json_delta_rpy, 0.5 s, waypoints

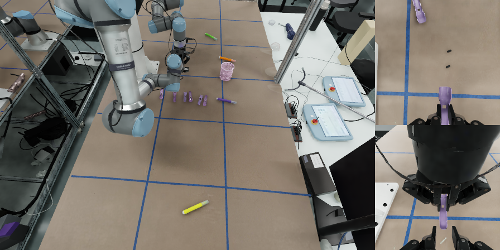R 297 -65 93, 1 65 -76, 100 -2 0, 32. L 298 -3 80, 0 0 -100, 100 -2 0, 16. Camera 419 -1125 1005, -3 56 -83, 100 7 1

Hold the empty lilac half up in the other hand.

{"right": {"position": {"x": 0.1, "y": 27.1, "z": -9.2}, "rotation": {"roll": -0.1, "pitch": 0.1, "yaw": -0.1}, "grip": 0.37}, "left": {"position": {"x": 0.0, "y": -0.1, "z": 0.0}, "grip": 0.00}}
